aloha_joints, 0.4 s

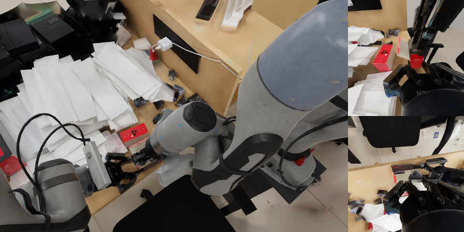R joints -54 -7 123 -162 22 191 51, 237 -45 93, 29 33 -90, 1 94 35, 41. L joints -27 25 -21 -142 -121 136 -9, 244 -18 35, -11 -86 -50, -99 13 0, 43. Camera -7 18 810, 38 -29 -88, -59 -80 1
[-0.465, 0.433, -0.359, -2.477, -2.119, 2.375, -0.157, 0.49, -0.951, -0.121, 2.148, -2.825, 0.391, 3.339, 0.889, 0.47]

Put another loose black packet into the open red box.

[-0.465, 0.433, -0.359, -2.477, -2.119, 2.375, -0.157, 0.49, -0.948, -0.121, 2.146, -2.829, 0.391, 3.339, 0.888, 0.00]
